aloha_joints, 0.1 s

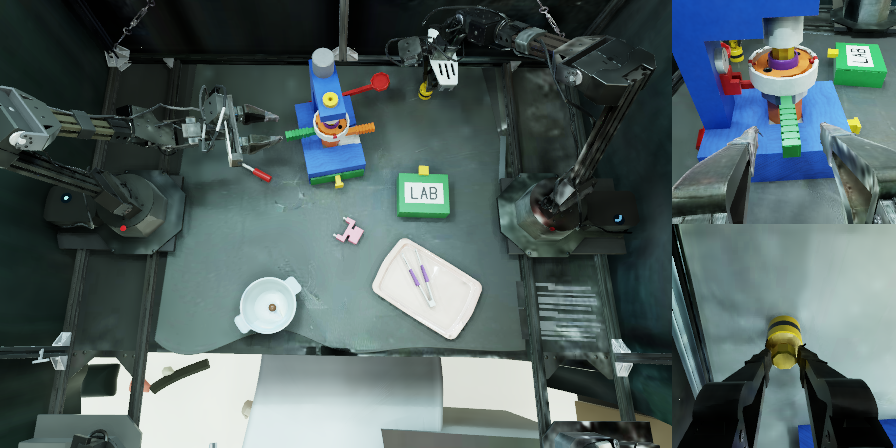R joints -58 17 13 12 56 -70, 334 -217 45, -4 18 -98, -99 -10 2, 20. L joints 41 -11 69 37 -51 -18, 147 144 150, 21 -96 -21, -98 -21 0, 40. Camera -300 20 983, 27 -1 -96, 1 -100 1
[0.720, -0.196, 1.212, 0.643, -0.896, -0.312, 0.62, -1.013, 0.302, 0.226, 0.214, 0.971, -1.213, 0.32]

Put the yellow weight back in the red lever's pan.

[0.720, -0.196, 1.212, 0.643, -0.896, -0.312, 0.63, -1.006, 0.240, 0.135, 0.193, 1.102, -1.164, 0.00]
